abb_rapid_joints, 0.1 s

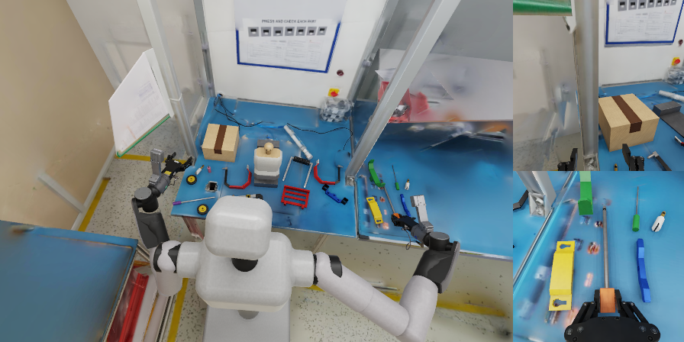R joints -60 59 59 -82 43 26 49, 320 -623 26, 67 13 -73, 17 -99 -1, 22. L joints 7 13 -30 -125 -6 47 -43, 469 325 152, 93 -26 -27, -26 -97 2, 70. Camera -199 -34 1173, 52 3 -85, 7 -100 1
T_ROB_R: MoveAbsJ [-59.8,59.2,58.6,-81.7,42.5,25.8,49.2], vmax, fine, tool0;
T_ROB_R: g_MoveTo 21.8;
T_ROB_L: MoveAbsJ [6.5,13.1,-30.4,-125.0,-6.4,46.9,-43.1], vmax, fine, tool0;
T_ROB_L: g_MoveTo 70.4;

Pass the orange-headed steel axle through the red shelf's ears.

T_ROB_R: MoveAbsJ [-61.7,59.0,64.6,-83.8,41.4,29.3,51.8], vmax, fine, tool0;
T_ROB_R: g_MoveTo 0.0;
